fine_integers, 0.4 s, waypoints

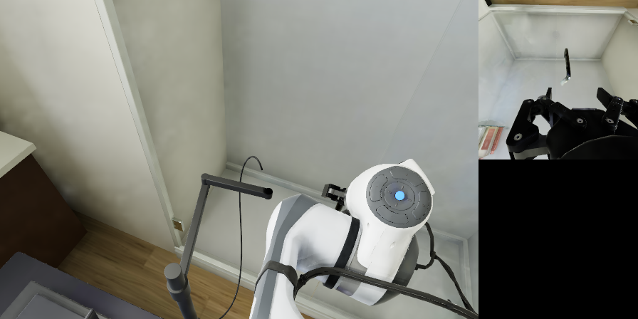R 572 -45 445, 58 -2 -81, 4 100 0, 89. Camera 121 60 1003, 63 24 -74, 36 -93 0
57242,-4462,44507,476,25175,-170,8938

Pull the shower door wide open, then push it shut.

68185,-3435,30513,610,26165,-176,8939
